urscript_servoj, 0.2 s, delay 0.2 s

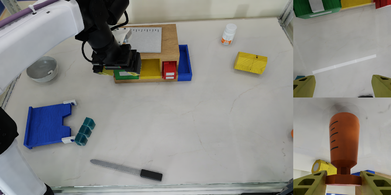R joints -55 67 44 -60 -33 96, 187 -412 108, 51 23 -83, -50 86 -7, 36. L joints -28 105 99 -72 6 -18, 333 101 175, 13 -19 -97, -19 -97 16, 64. Camera -41 14 619, 54 4 -84, -1 -100 -5
servoj([-0.9613, 1.1694, 0.7647, -1.0388, -0.5777, 1.6788]) # right
rq_move(157) # right
servoj([-0.4963, 1.8313, 1.7297, -1.2530, 0.1109, -0.3144]) # left
rq_move(79) # left

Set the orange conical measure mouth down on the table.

servoj([-0.9651, 1.1577, 0.7449, -1.0789, -0.6052, 1.6996]) # right
rq_move(255) # right
rq_move(76) # left
